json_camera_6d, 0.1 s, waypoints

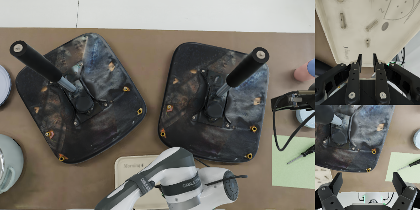R 353 8 540, 0 20 98, 100 -1 0, 88. L -2 292 762, -53 28 80, 23 95 -18, 26. Camera 874, 1 -15 -99
{"right": {"position": [0.353, 0.008, 0.540], "rotation": [-0.010, -0.980, 0.200, 1.000, -0.010, 0.000], "gripper": 0.088}, "left": {"position": [-0.002, 0.292, 0.762], "rotation": [0.815, -0.089, 0.573, 0.234, 0.955, -0.184], "gripper": 0.026}}

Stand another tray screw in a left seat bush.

{"right": {"position": [0.353, 0.008, 0.540], "rotation": [-0.010, -0.980, 0.200, 1.000, -0.010, 0.000], "gripper": 0.088}, "left": {"position": [-0.013, 0.300, 0.783], "rotation": [0.794, -0.109, 0.599, 0.248, 0.956, -0.155], "gripper": 0.026}}
